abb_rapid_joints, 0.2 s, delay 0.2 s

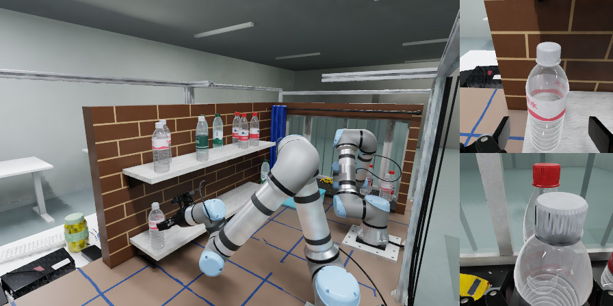R joints 22 -54 114 -212 -111 12, 298 -1020 163, -4 -90 -42, -100 4 0, 77. L joints -61 -107 -124 23 67 12, 670 475 259, 90 6 -43, 6 -100 0, 88. Camera -125 1032 774, 61 -76 -22, -78 -62 0
T_ROB_R: MoveAbsJ [21.9,-54.0,114.3,-212.1,-111.0,12.0], vmax, fine, tool0;
T_ROB_R: g_MoveTo 76.6;
T_ROB_L: MoveAbsJ [-61.0,-106.9,-124.5,22.9,67.3,11.7], vmax, fine, tool0;
T_ROB_L: g_MoveTo 87.6;

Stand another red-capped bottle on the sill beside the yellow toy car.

T_ROB_R: MoveAbsJ [25.8,-64.8,123.3,-209.4,-114.3,14.0], vmax, fine, tool0;
T_ROB_R: g_MoveTo 87.3;
